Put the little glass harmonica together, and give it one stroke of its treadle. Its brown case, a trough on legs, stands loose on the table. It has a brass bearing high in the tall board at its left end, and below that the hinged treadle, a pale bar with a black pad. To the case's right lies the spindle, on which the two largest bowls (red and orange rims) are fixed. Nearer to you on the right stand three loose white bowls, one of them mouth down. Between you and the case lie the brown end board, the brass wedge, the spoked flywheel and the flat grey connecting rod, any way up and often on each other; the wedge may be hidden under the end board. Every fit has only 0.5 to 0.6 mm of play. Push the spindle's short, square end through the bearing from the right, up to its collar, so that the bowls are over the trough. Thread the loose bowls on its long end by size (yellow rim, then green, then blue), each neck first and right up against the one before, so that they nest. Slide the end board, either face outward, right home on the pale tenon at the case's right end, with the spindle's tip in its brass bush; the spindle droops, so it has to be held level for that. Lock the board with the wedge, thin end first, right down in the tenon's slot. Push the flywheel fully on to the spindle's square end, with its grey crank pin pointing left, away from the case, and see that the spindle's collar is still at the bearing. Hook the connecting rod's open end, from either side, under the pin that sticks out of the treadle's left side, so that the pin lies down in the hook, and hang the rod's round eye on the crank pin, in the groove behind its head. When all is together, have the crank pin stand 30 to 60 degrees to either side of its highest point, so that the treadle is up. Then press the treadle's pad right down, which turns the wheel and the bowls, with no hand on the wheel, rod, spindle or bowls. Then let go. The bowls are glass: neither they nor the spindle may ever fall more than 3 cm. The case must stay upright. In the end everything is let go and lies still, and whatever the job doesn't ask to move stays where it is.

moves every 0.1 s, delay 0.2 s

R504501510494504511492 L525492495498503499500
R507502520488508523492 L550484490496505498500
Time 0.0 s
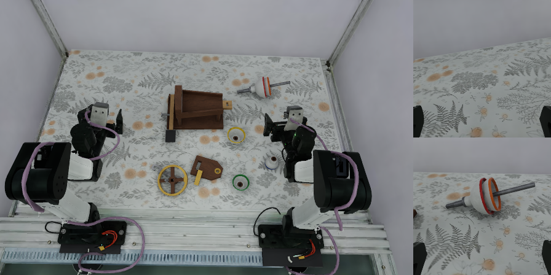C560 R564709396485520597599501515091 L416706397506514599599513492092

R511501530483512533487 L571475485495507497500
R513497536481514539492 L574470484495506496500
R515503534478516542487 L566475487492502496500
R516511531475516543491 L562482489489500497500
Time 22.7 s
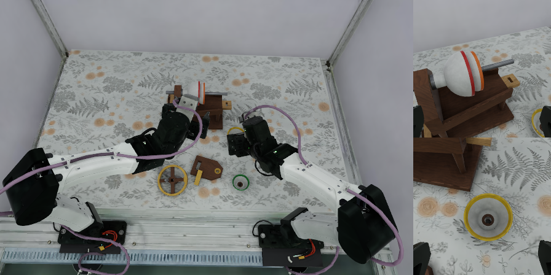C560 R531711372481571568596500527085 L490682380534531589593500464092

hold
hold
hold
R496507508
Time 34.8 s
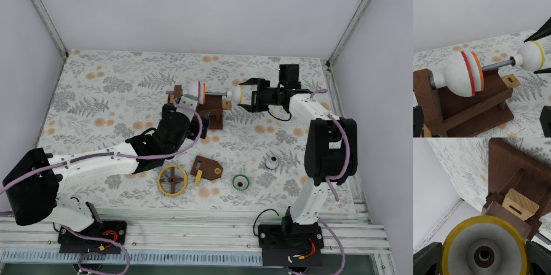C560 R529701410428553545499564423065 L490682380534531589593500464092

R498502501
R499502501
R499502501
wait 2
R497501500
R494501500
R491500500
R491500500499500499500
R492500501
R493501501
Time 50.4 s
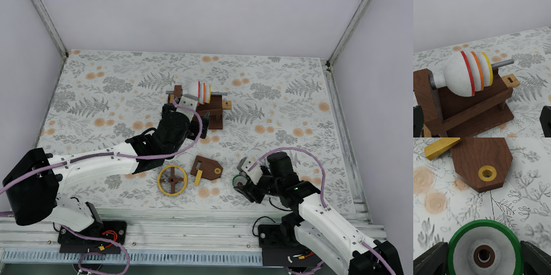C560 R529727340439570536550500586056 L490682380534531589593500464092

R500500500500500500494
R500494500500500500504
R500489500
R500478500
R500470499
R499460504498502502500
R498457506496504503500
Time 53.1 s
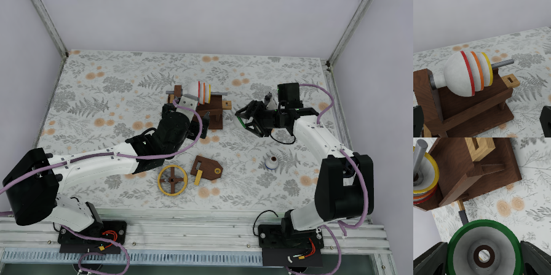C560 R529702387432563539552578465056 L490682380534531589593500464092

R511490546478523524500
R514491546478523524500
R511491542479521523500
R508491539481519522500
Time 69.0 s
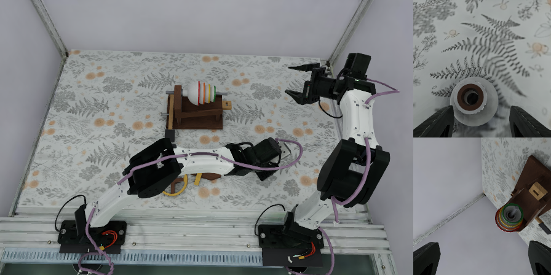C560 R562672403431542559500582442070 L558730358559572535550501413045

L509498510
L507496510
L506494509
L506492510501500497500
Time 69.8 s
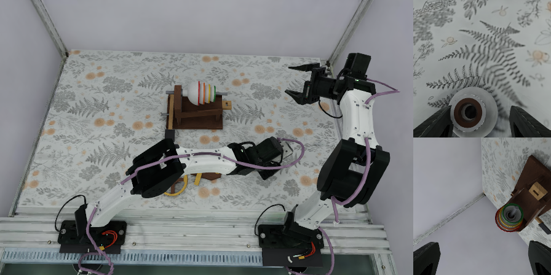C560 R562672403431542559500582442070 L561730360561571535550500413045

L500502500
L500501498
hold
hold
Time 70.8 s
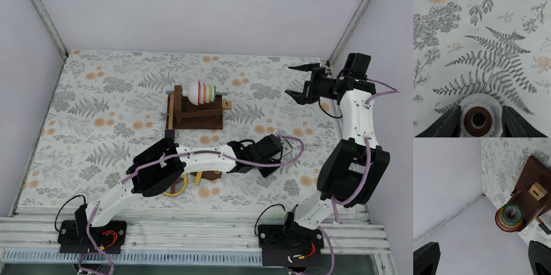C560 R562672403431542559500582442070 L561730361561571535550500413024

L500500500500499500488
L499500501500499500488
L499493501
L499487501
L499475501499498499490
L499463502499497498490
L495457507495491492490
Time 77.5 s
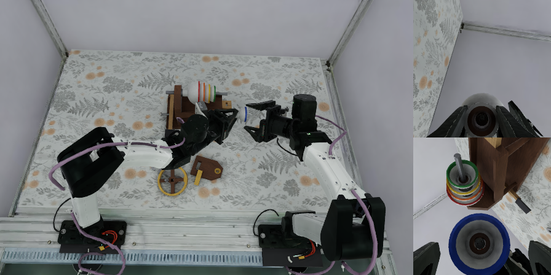C560 R530688379429543556501580440070 L525688381571515569502402520024

R498497507503501500500
R500497506
R501497505
R501496504
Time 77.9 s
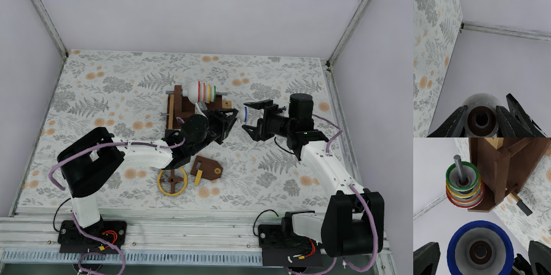C560 R529689380429543556501580440070 L525688381571515569502402520024

R501496504503501500500
R501496504
R501497503
R501498502
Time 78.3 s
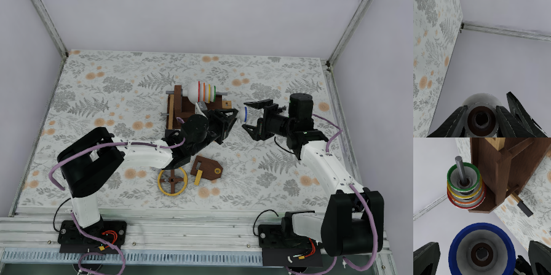C560 R529689381429542557501581442070 L525688381571515569502402520024

hold
hold
hold
R501500500500501500471
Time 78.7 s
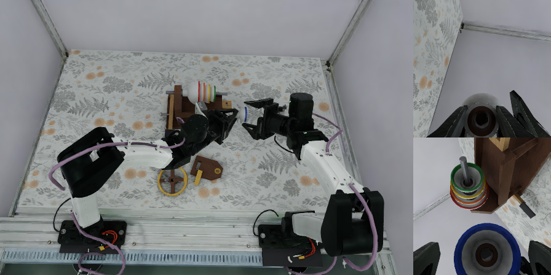C560 R529688381429541558501582442070 L525688381571515569502402520024

R501500500500501500471
R500500500500500500480
R500499500500500500494
R500499500500500500494
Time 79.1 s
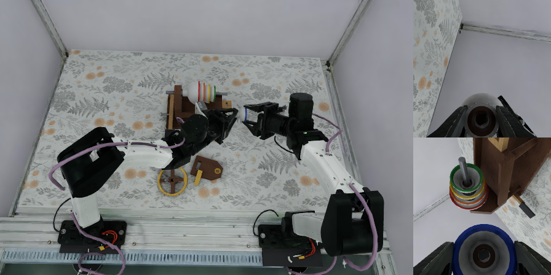C560 R529688381429542557501581442047 L524688381571514569501402519024

R500499500500500500494
R500499500500500500504
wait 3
L500500500500500500522
L500500500500500500522
L500500500500500500518
hold
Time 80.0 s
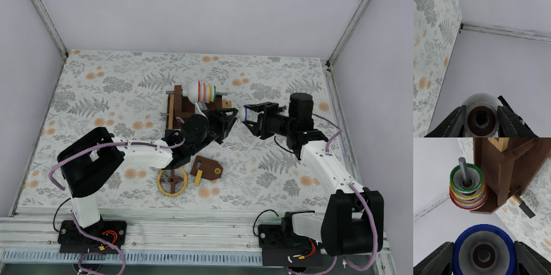C560 R529688381430542558501581442047 L524688381571514569501402519043

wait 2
L492499492
L484497484
L477496478501500501500
L471491476502500502500
R507498502 L473485479506500507505
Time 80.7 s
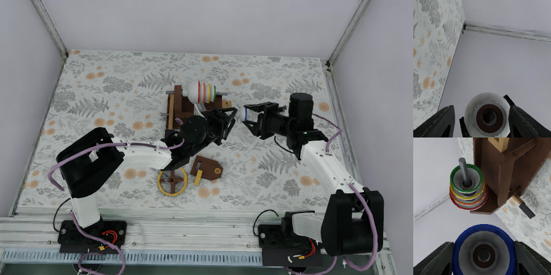C560 R529689381430542557501581442047 L522690379570517569503402521044

R513498503 L475489483509500513505
R514503522495499501500 L476494489513500521509
R511508540490497501500 L475500493515500528506
R506519557485495501500 L475504496517499534510
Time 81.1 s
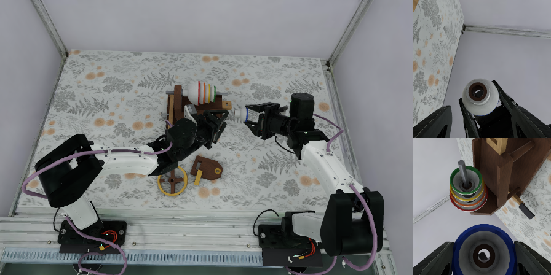C560 R532688383431542558499581441047 L515684375570516569510401513050

R504528561483494501500 L474505500519499538507
R501533552484494502500 L473504503521498541511
R499534544485495502500 L473501505522498542507
R487525522490495502500 L474495507523499542510
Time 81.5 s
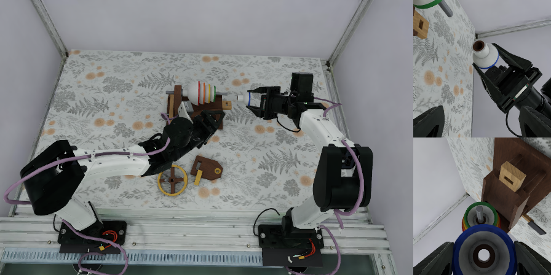C560 R534695404430551550499570429047 L509686374565526572540409497063

R476515507494496502500 L474490508524499541507
R478505495497496502500 L474488508525499541511
R482500495499497502500 L473488507525499541507
R492500497 L473488507525498541511
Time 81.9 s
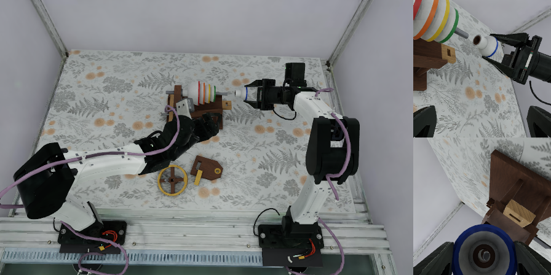C560 R531702411428554544501564423047 L503687376554534577571433479075

L473486507525499541507
L475484507525499540511
R499501499 L475483506525499540507
R499502499 L481484504519499529500
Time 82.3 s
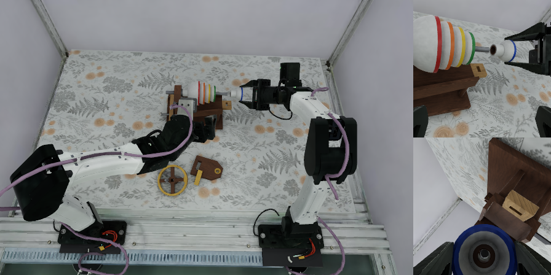C560 R529701411428554544501564423047 L496687378542535584590471467088

R499502498 L487486502513498518500
R499502498 L491488500508498508500
R499503497 L493489499505498503500
R499503497 L495490498504498500500
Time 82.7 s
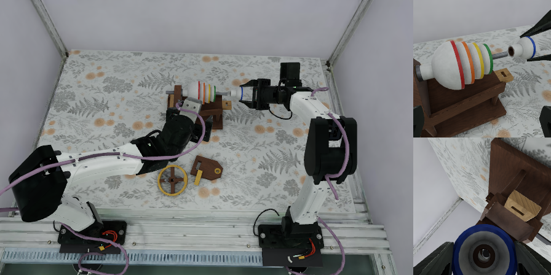C560 R529701411428553544501564424047 L493686380535533588593498464092

R499503497 L495490498503498499500
R499501498 L496491498502498498500
L497495499
hold
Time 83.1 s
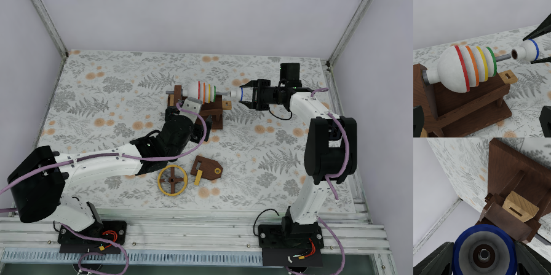C560 R529702410428553544501564423047 L492683380534531589594500465092

L500502500
L500503499
L501503499
L501503499
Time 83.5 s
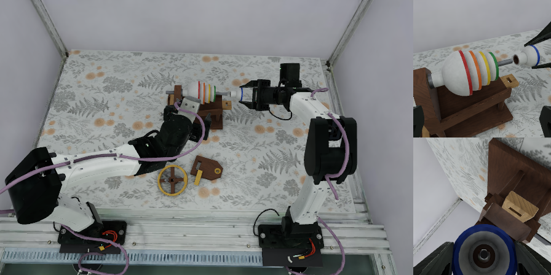C560 R529702410427553544501564423047 L492682379533530590594500465092

L500503500
L500503500
L500503500
L500502500
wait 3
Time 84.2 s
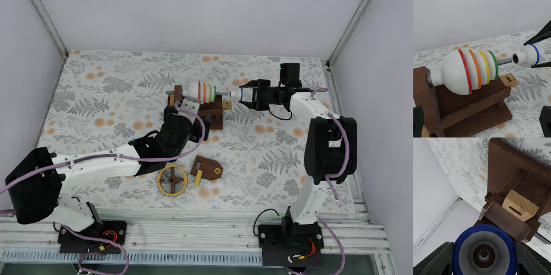C560 R529702410427553543501564423047 L491683379533530590594500465092

R497500499500501499500
R495499499
R494499499
R496499500
R499499501501503498500
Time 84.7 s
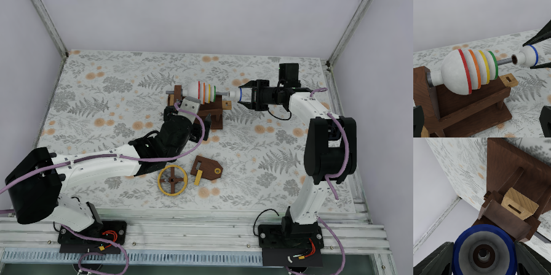C560 R527702410427553542501563423047 L491683379533530590594499466092

R500499502501503498500
R500499502501503498500
R500497503502502498500
R501497503503502498500
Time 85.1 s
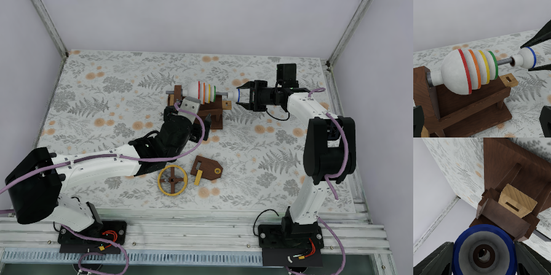C560 R527702409427554542500562421047 L491683379533530590594499466092

R501497503503502498500
R501497503503502498500
R501497503503502498500
R501497502503501498500
R501496502502501498500
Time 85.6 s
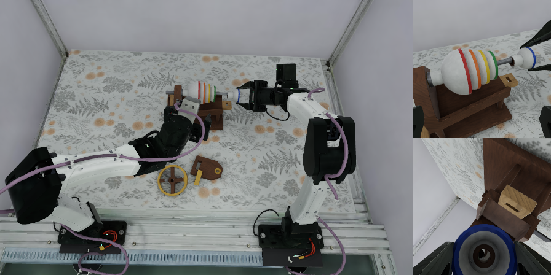C560 R527702410427554542500562421047 L491683379533530590594499466092

R501495501
R500496501
R500496501
R500497500
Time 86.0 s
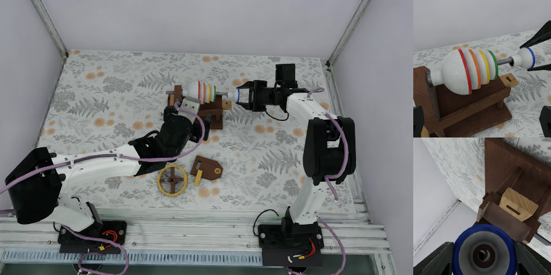C560 R527702410429555544501563422047 L491683379533530590594499466092

R500498500
R500499501
R501499501
hold
R500499501
R499498501
R498498501
R498497500
R497497500
R496496500
R496496500
R496496500
R496497500
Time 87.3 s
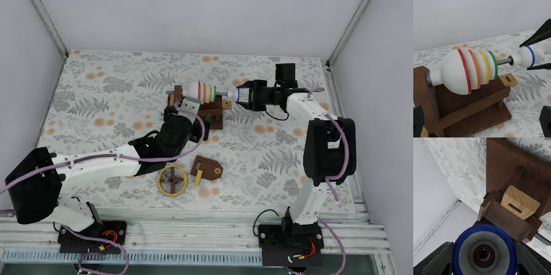C560 R526702410429555544501563423047 L492683379533530589594499465092

R498497500
R498497500
R500498500
hold
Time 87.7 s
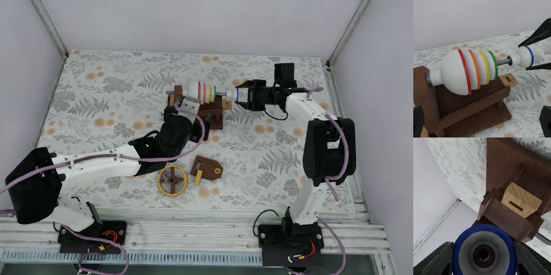C560 R526701410429555544501563423047 L492683379533530589594499465092

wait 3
R497498501
R494499501
R491499501
R490499501
R490499501
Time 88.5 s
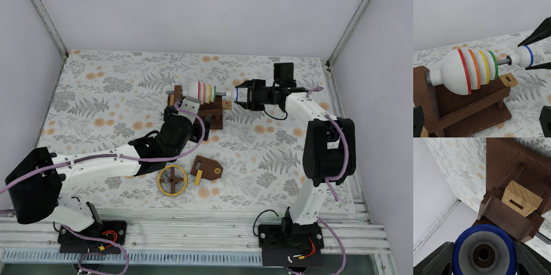C560 R525701409429555544501563422047 L492683379533530589594499465092

R490499502
R490499502
R489499502
R489499502
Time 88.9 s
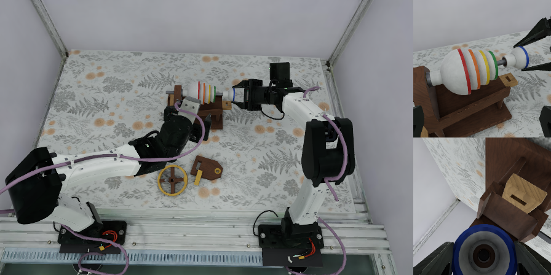C560 R522701409429556543501562422047 L492683379533530589594499465092

R489499502
R489499502
R489500502
R488500502
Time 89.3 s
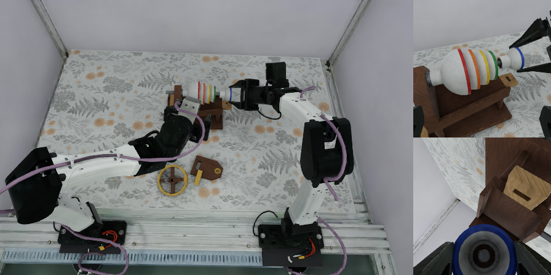C560 R519701409430556544501562422047 L492683379533530589594499465092

R488499502
R487500502
R488500502
R487500502
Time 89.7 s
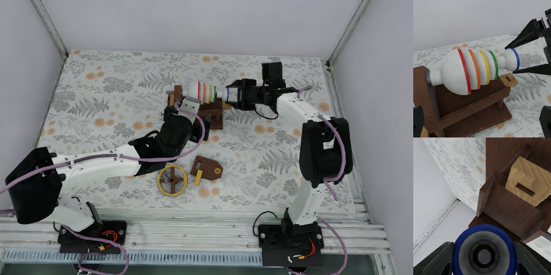C560 R517700409430556544501562422047 L492683379533530589594499465092

R487500502
R486500502502498501500
R486500502502498502500
R486501502502498502500
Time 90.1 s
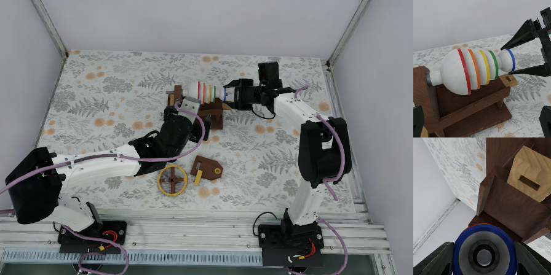C560 R514700409430556544501562422047 L492683379533530589594499465092

R485501502501498502500
R485502502501498502500
R485502502501497502500
R487502502501497502500
